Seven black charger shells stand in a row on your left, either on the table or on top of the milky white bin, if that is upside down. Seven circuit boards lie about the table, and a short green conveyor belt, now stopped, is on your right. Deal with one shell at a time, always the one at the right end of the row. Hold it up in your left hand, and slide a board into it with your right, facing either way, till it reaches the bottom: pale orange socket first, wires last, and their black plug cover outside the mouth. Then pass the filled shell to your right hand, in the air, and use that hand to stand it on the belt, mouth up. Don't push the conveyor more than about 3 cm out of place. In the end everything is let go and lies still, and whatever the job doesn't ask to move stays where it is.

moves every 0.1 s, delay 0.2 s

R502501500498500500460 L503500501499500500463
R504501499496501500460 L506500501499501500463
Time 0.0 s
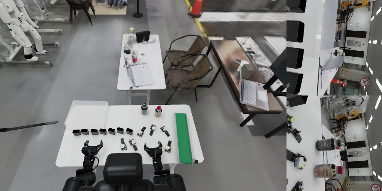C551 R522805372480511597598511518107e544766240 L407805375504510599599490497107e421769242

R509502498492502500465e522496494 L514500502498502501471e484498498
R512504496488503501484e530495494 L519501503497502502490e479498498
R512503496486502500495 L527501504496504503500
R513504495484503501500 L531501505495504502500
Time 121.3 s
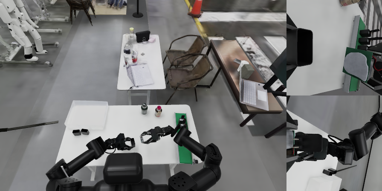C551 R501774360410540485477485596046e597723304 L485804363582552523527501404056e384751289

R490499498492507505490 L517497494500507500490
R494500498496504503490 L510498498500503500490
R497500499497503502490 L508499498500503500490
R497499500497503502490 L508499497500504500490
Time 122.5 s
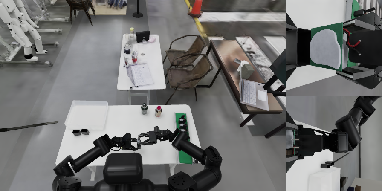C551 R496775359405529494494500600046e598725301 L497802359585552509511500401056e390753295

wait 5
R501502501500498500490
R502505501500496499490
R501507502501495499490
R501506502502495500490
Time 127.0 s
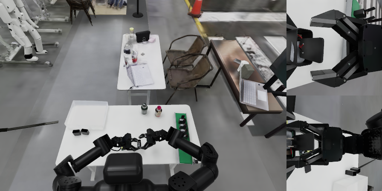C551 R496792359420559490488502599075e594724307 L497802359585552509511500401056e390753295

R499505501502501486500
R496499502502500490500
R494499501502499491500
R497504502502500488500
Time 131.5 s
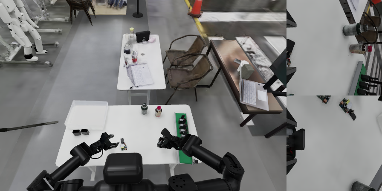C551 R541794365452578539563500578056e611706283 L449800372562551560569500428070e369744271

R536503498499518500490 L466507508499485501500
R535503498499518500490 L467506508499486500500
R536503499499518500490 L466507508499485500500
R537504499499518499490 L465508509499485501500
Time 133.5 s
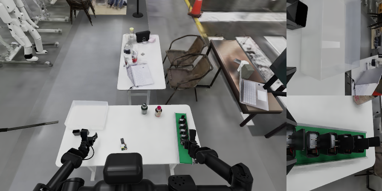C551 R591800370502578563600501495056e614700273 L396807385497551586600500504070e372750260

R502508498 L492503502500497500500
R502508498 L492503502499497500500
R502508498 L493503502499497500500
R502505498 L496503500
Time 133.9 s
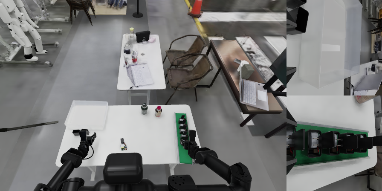C551 R591803370503578562600501495056e614702274 L393807386493551586600500508070e373750261

R501503498 L498503499
R501502498 L499502499
R502502498 L499502499
R502502498 L499503499
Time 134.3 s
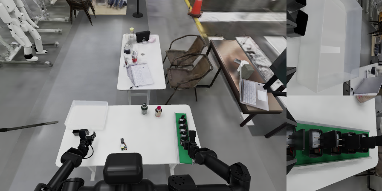C551 R592804370503578562600501495056e614702274 L392807387491551585599500510070e373751261

R502502498 L500503499
L500502499
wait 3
R500500499500500500518
R500499499500500500518
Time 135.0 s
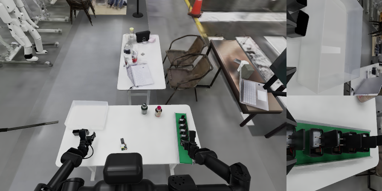C551 R592804370503578562600501495056e614702274 L392807387491552585599500510070e373751261

R500494497500500500516
R499489494500500500505 L499500500
R498483490
R497479486
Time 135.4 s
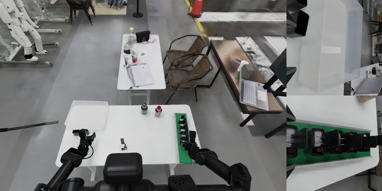C551 R592802368503579562600501495072e614700272 L392807387491552585599500510070e373751261

R492481485500497499500
R486486485500494498500 L498501500500499500500
R478493489499490497500 L498500500
R472499491498487497500 L499500501
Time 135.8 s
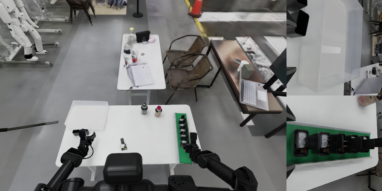C551 R589796361501579562600499499072e615696268 L391808386491552585599500510070e373751261

R467503495497485496500 L499500501
R463505497497484496500
R461505499497483496500 L499499501501499500500
R462505498497482496500
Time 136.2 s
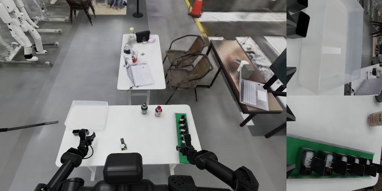C551 R578798357495582558598493520072e614696268 L391808386491552585599500511070e373751261

R462503500498483496500 L498500501
R462503500498483496500 L497501500
R461503500497482496500 L498500501500499500500
R462503501497483496500 L498500501
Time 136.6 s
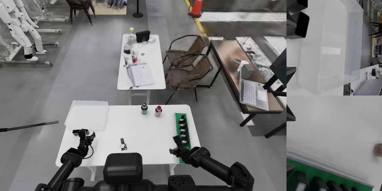C551 R564801354487585551589487544072e614701274 L391808387490552585599500511070e374751261

R461502502498483497500
R461503500498483497500 L498500500500499500500
R462503500498483496500 L498500501
R461503500498482496500 L498500501500498500500
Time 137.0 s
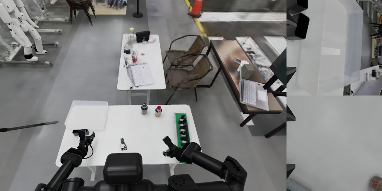C551 R550804352481589542575485565072e611707283 L390808387489552585599500512070e374751261

R461502501498482496500
R462503499497483496500e485523526 L499500501
R462503499497483496500e483523526
R461505497497483496500 L498500501500499500500
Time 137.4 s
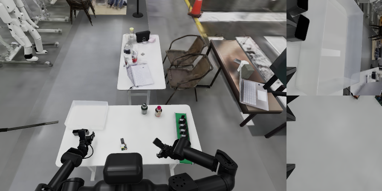C551 R536807351479592533555483582072e606714293 L389808387488552585599500514070e374751261

R461505497497482496500 L498500501
R462504499497482496500 L498500501500498500500
R464504499498483496500 L497500501
R464504499498483496500 L498501501
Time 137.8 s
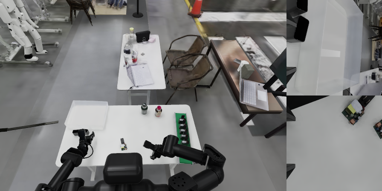C551 R521810348478595522532486594072e597721304 L388808387486552585599501515070e374751261

R464504499497483495500 L497500501500499499500
R464504499497483495500 L498500501
R465504500498482495500 L498500501500498500500
R466505499498482495500 L497500501
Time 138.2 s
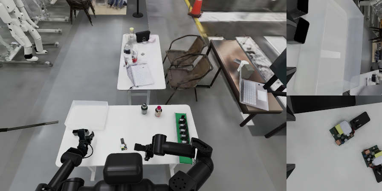C551 R507813346480597512507489599072e585724317 L387808387486552584599500517070e374752262

R465505499498483495500 L498500501
R466504500498483495500 L497500501500499500500
R480501502499489497500 L498500501
R483501503500491497500
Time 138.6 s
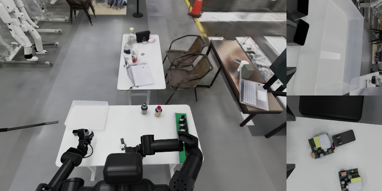C551 R493816343485599503482494598072e571722327 L386808388484552584598500518070e375752262

R481503501499490497500 L499500501500499500500
R478501500499490498500 L498500501
R489500502500494498500
R490500502500495498500 L494501502500497500500
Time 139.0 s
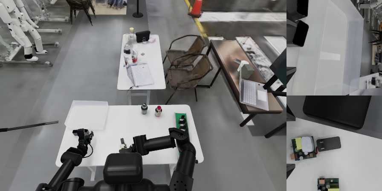C551 R486817342488599499469497595072e560720332 L386808388484552584598500519070e375752262

R490500502500495498500 L491501503500495500500
R490500502500495499500 L491501503500495500500
R492500502500496499500 L492501503500496499500
R493499502500496499500 L492501503500496499500
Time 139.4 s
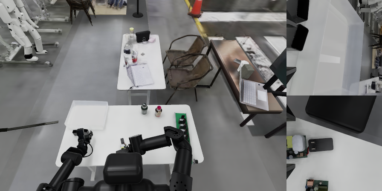C551 R482818342490599497463499593072e555719334 L383809389479552583597501524070e376753263

R492499502500496499500 L492500503501496500500
R493499503500496499500 L493500503501497500500
R494499502 L494500502500497500500
R498498503e499503499 L497499501
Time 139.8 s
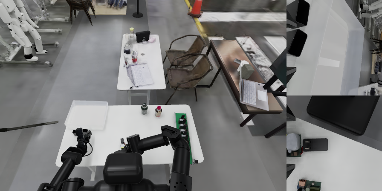C551 R479818341492600495458501591072e551718335 L380809389476552582596500528070e377754263

R499498502e501503499
hold
hold
hold
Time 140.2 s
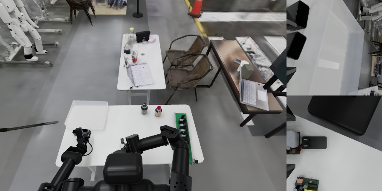C551 R479818342492600496458500591072e550719335 L379809390474552582595500530070e377754264

hold
hold
hold
R500500500500500500490 L500512501
R500501500500500500490 L500523501
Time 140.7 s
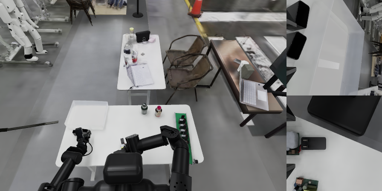C551 R479818342492600496458500591072e550719335 L379809390474552581595500530070e378755264

R500502500500500500493 L499530504
R500502500 L497530508
R500502500 L496520512
R500502499 L497512512
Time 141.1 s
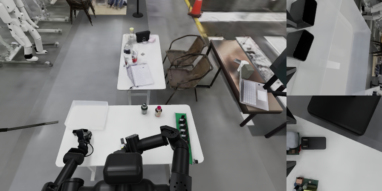C551 R479818342492600496458500591063e550719335 L379819391475552582595500530070e381757267

R500503499 L497504511
R500503499 L498502508
R499502499 L502500504501503501500
R499502499 L506500501501506501500
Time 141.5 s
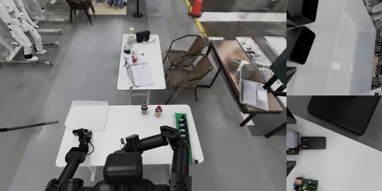C551 R479819342492600496458500591063e550719335 L377823395474552581595500530070e384758271

R500502500500499500500e502506497 L505501498500507501500
R500502500e502506497 L503500497499508501500
R500502498 L504500498500510500500
R500501500 L504500498500511500500
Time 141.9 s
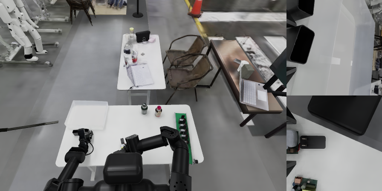C551 R478819342492600496457500590063e550720335 L380823395482552584598500521070e383757271

R500501501 L502501496500512501500
R500502501 L501501496500514502500
R500502500 L499502496500515502500
R499502500 L498501496500516501500
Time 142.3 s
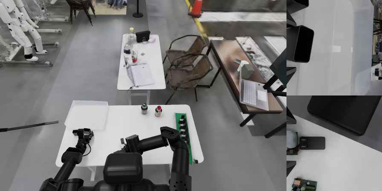C551 R478820342492600496457500590063e551721334 L383823395499551586600499502070e379754271

R499506499 L496500499500509501500
R499509499 L495500501
R500509499 L499500502
R500508499 L499500502
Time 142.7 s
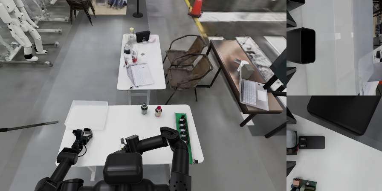C551 R478821342492600496457500590063e550722334 L383823394510551585599500489070e376752271

R500508499e501510496 L500500502
R500509499e501511495 L500501502
R500508498
R501504500
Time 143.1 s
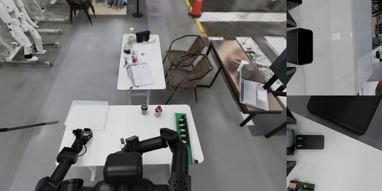C551 R478824342492600496457500590063e550724333 L383822395510551585599500489070e376752272

hold
hold
hold
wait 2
R500500500500499500460 L500500500500500500460
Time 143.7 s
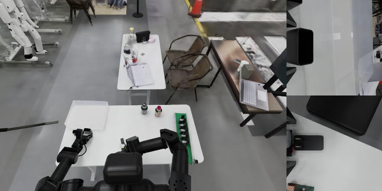C551 R478825342492600496457500590063e550725333 L382823395510551585599500489070e376752272

R500500500500499500460 L500500500500500500460
R501500500500500500460 L500500500500500500460
R501500500500500500460 L500500500500500500460
R501500500500500500460 L500500500500500500460
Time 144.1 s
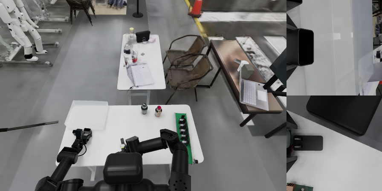C551 R478825342492600496456500590047e550725333 L382823395510551585599500489056e376752272

R501500500500500500460 L500500500500500500460
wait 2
R500496500 L500496499
R500492500 L500492497
R500483502500500502490 L502486494500501500490
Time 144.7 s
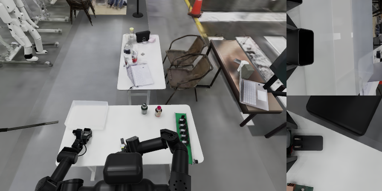C551 R479825341492600496456500590047e551725333 L383823395510552585599500488056e376752271

R500476504501501504490 L505483491500503500490
R502476507501502506490 L513483489500506500490
R502478506500502508490 L518485488500507500490
R504479507499502510490 L526489488500510500490
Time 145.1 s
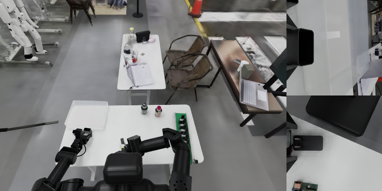C551 R480819342488599495458499591047e556722332 L386816392514551585599500484056e372749269

R504480507499503512490 L530493488499512500490
R506481509499504512490 L532496488499513501490
R507482507499504513490 L532495489500513501490
R507483505499503513490 L533495489500513500490
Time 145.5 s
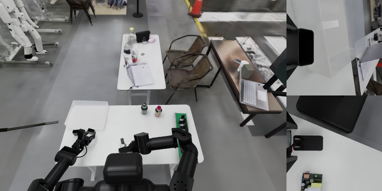C551 R482811344473596493462496592047e569720329 L398813388527552581595500469056e369746267

R508484505499504513490 L533494490500513500490
R507484505498504513490e528503478 L532494490500513500490
R508484505498504513490 L533494490500513500490
R507484505498504513490 L532494490500513500490
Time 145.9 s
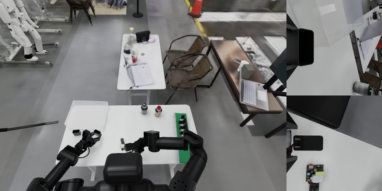C551 R485804346455589492468492594047e581719322 L412811384542552575587499451056e368745267

R508484506499504513490 L533494490501513500490
R509485507499504512490 L532494490501512501490e503503503
R509485507498504512490 L533493490500513500490
R509484506498503513490 L535492490500513499490
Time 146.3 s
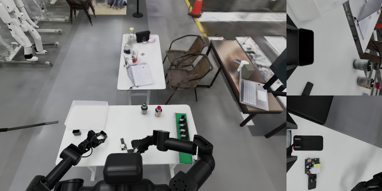C551 R488798348439579492474490596047e591719314 L425810380554552566577500436056e369745270

R510485507499504513490 L533493491501512500490
R510486507499504512490 L534494490500513500490
R509486506498504512490 L534493490500513500490
R509485506498504512490 L534492491501513499490
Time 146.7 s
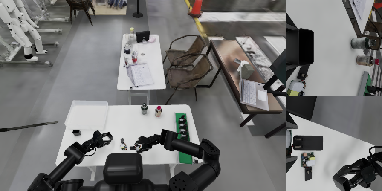C551 R492790351424564493482489598047e597718307 L440807376567552553562500421056e371746273

R509485506498504512490 L535493490500513499490
R509485506498504512490 L534494490500512500490
R510486506499503512490 L533493491501512500490
R510486506499503513490 L534492490500513499490
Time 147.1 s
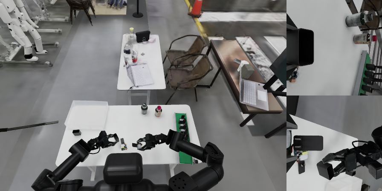C551 R495784353414552495488490599047e600719303 L452806372575552541548500412056e373748277

R510486506498504513490 L534493490500513500490
R509486505498504512490 L533494491501513500490
R509486505498504512490 L533494491500513500490
R509486505498504512490 L533494491500512500490
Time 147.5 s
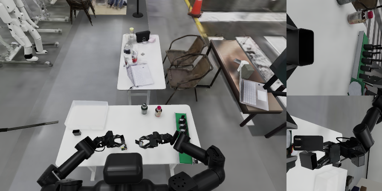C551 R498778355406535498495491599047e601720300 L466803368582552526530500405056e378749283

R508487505499503512490 L533493491501512499490e519508514
R504489505499503512490 L533494490500513499490e520508514
R500492505498503512490 L532494491500512499490
R498496502499502508490e496512497 L520495497501507500490
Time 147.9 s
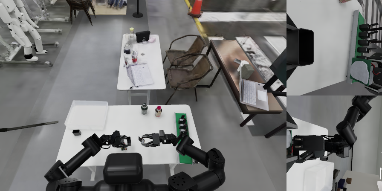C551 R502771358401515503502494600047e601723298 L481801363585551508510499401056e384752290

R496498501499502506490e495512497 L517496496500506500490
R495496502499502507490 L517497495500507500490
R494497501499501507490 L518497495500507500490
R495498501500501506490 L513497497500505500490
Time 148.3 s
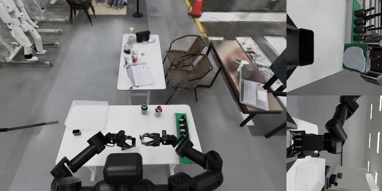C551 R501770359400507505505496600047e599727297 L488800362586551500501499400056e389753294

R493499501500501506490 L511497498501504500490
R492500501499501505490 L509498498501504500490
R492501501499501505490 L508498497500503500490
R493500501500501505490 L508499498500503500490
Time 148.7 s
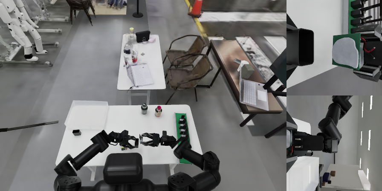C551 R499770359400500507507498600047e597731298 L492799361586552495494500400056e392753297

R492500500500501505490 L508499498
R493500501500501505490 L507498498500503500490
R493500501499501504490 L506499498
R496500500 L504499500
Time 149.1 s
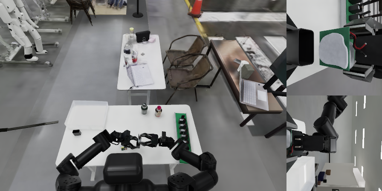C551 R497770359401493509509499600047e594734298 L495799359585552491490499400056e394753299

R498499500
R498499501
R498498501
R498498500
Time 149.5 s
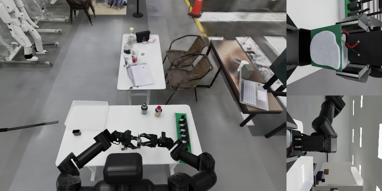C551 R496770360401492509509500600047e593735298 L496798359585552491489500401056e395753299

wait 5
R501503500
R501506500501499500490
R502509500
R502508500
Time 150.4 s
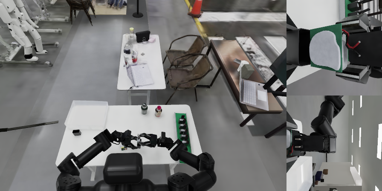C551 R496771359401491508508500600047e593736298 L496798360585552491489500401056e395753299

R502507500500500500490
R501507500
R500508500
R500509500
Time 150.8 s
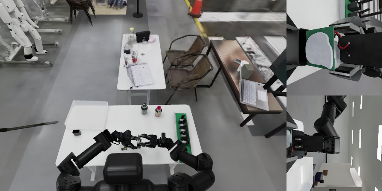C551 R496773359401491508508499600047e591738299 L496798360585552491489500401056e395753299

R501509500
R501509500
R501509500
R500508500
